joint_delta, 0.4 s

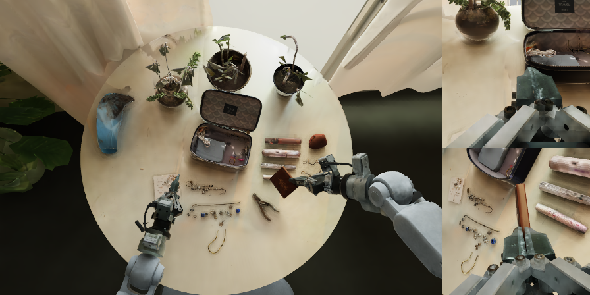R joints 50 30 -106 100 112 -33 -25, 451 -113 132, 7 72 -69, 52 -61 -59, 5. L joints 100 -69 -30 -128 -15 10 -4, 416 225 98, 95 -12 -27, -13 -99 -1, 0. Camera 269 71 1353, 20 3 -98, 15 -99 0

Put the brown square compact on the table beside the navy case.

R520365463543503501488495
